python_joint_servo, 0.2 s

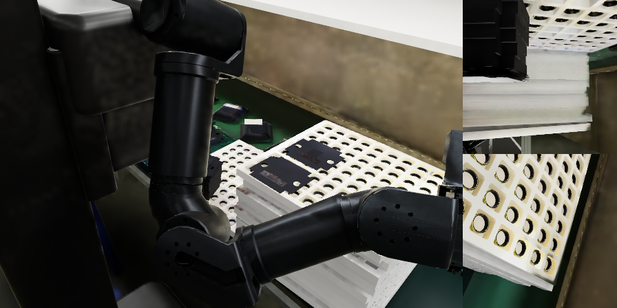R joints 25 -19 -61 -115 3 30 89, 257 -532 262, 71 41 -57, 49 -87 -2, 107. L joints -41 64 -135 -110 125 -27 -56, 140 127 116, 41 -91 -6, 2 -5 100, 20. Camera -327 -683 707, 56 63 -54, 75 -66 0
right.servo_j([0.430, -0.324, -1.064, -2.000, 0.055, 0.517, 1.545])
right.gripper.move(0.107)
left.servo_j([-0.723, 1.110, -2.352, -1.918, 2.175, -0.463, -0.976])
left.gripper.move(0.020)

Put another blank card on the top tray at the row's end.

left.servo_j([-0.716, 1.078, -2.334, -1.922, 2.187, -0.476, -0.953])
left.gripper.move(0.019)
